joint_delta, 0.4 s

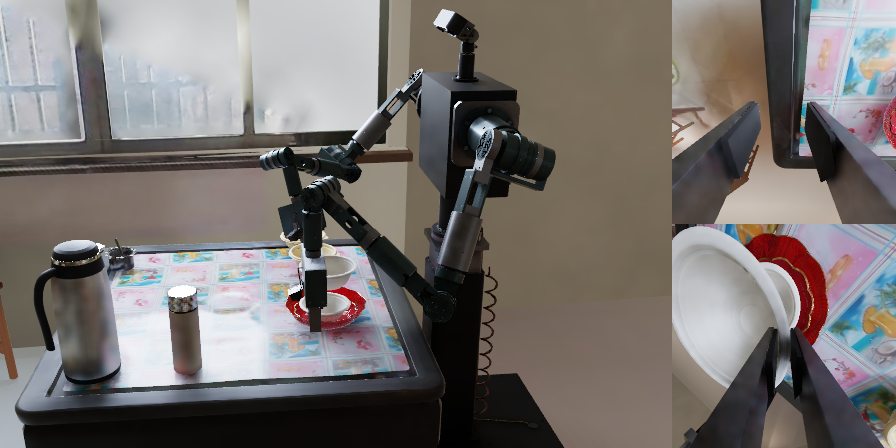R joints -48 96 50 -73 47 103 17, 401 19 149, -20 35 -92, 49 -78 -40, 10. L joints -110 -73 112 -117 -29 127 -35, 422 417 167, -1 0 -100, 0 -100 0, 35. Camera 514 1777 889, -10 -93 -34, -99 10 0

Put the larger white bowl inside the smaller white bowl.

R497521495549479461494490 L500500500500500500500501
